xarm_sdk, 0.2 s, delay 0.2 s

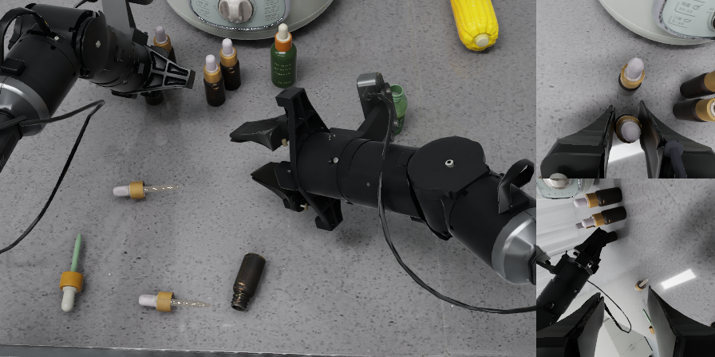R 395 22 96, 46 74 -50, -46 -28 -84, 42. L 537 153 43, 52 -15 -84, -25 -97 1, 22. Camera 11 -15 690, 51 4 -86, 3 -100 -2
right.set_servo_cartesian([395.2, 21.6, 95.6, -120.5, 12.2, -39.0])
right.set_gripper_position(359)
left.set_servo_cartesian([537.1, 153.2, 42.7, 179.2, -32.5, -14.1])
left.set_gripper_position(186)

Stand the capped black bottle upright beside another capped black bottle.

right.set_servo_cartesian([412.1, -16.6, 71.3, -124.0, -11.3, -44.1])
right.set_gripper_position(369)
left.set_servo_cartesian([533.4, 155.7, 58.8, 178.4, -34.2, -13.1])
left.set_gripper_position(289)
